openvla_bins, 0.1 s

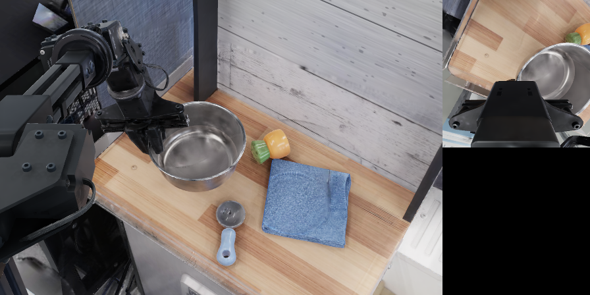R -81 -8 662, 19 60 78, 98 -6 -19, 4. Camera 625, 0 -60 -80

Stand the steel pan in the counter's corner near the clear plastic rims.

114 127 129 128 125 125 0
